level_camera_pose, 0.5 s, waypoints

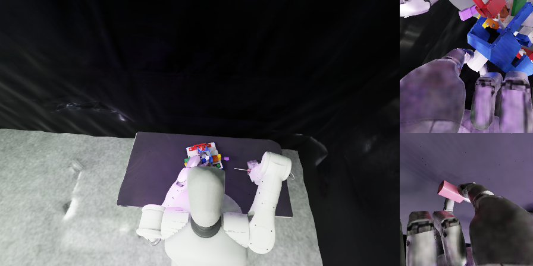R 389 1277 488, 6 100 -1, -29 1 -96, 16, tips -37 -83 196, -34 -105 195, -18 -75 99, 1 -78 91, 19 -87 80. L 80 1167 532, 78 49 38, -39 -9 91, 18, tips -41 82 195, -40 109 195, -17 75 101, 3 76 93, 21 82 84. Camera 1324, 2 85 53, 100 -2 0
R597819372506600499471501404016t500500500i500500500m500500500r500500500l500500500 L520792383578549538461491591018t500500500i500500500m500500500r500500500l500500500

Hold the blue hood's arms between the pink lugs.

R597819372505600500471501404009i500499500 L520793384580548536462493592010
